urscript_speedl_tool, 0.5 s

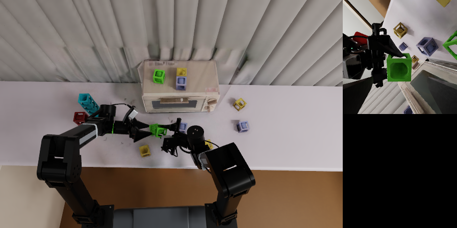R -43 820 283, -84 29 45, -18 64 -75, 45. L -102 803 283, 95 30 3, -25 71 66, 84. Camera 960, 0 91 41, 100 0 0

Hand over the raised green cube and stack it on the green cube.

speedl(in_tool([0.001, 0.001, 0.000, 0.00, 0.00, 0.00]), a=5) # right
rq_move(180) # right
speedl(in_tool([0.001, -0.001, 0.045, 0.00, 0.00, 0.00]), a=5) # left
rq_move(0) # left
